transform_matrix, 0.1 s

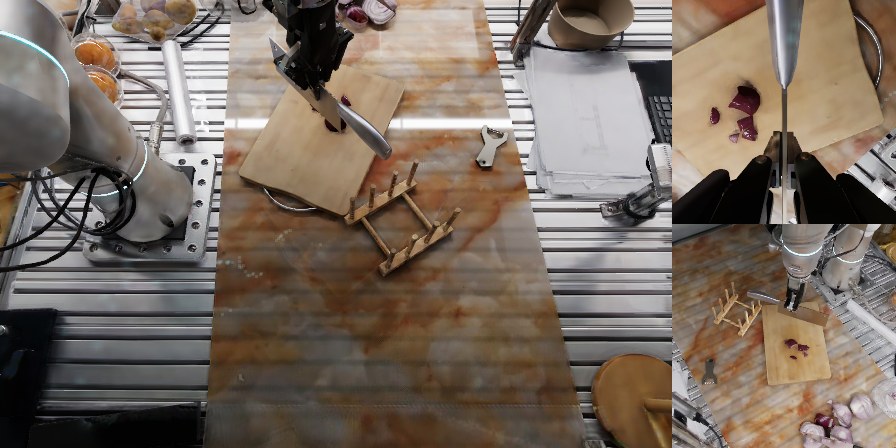R 320 130 178, -1 -1 -100, -74 -67 2, 3. Camera 360 -315 723, -1 36 -93, 100 1 -1
matrix: 0.667 -0.745 -0.008 0.320 -0.745 -0.667 -0.015 0.130 0.006 0.016 -1.000 0.178; gripper: 0.003

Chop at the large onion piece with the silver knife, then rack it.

matrix: 0.620 -0.785 0.002 0.360 -0.784 -0.620 -0.004 0.072 0.005 0.001 -1.000 0.188; gripper: 0.000
